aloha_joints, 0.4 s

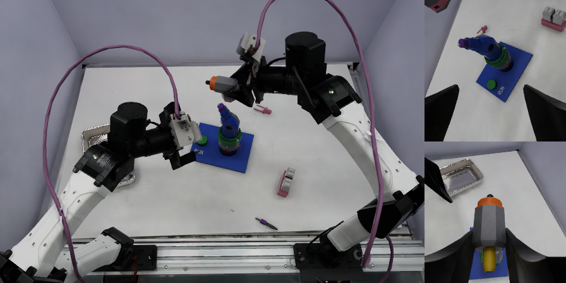R joints 31 88 103 -34 -35 -23, 330 -7 393, 36 89 -29, 93 -32 16, 38. L joints -31 57 62 -28 28 38, 245 91 301, 44 -83 -35, -87 -29 -39, 86. Camera -155 47 969, 50 -1 -87, -1 -100 1
[-0.546, 0.996, 1.075, -0.496, 0.495, 0.661, 0.99, 0.543, 1.544, 1.796, -0.602, -0.604, -0.393, 0.44]

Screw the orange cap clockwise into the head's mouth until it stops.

[-0.611, 0.927, 0.946, -0.222, 0.227, 0.339, 1.00, 0.562, 1.916, 2.302, -1.025, -0.552, -0.433, 0.00]
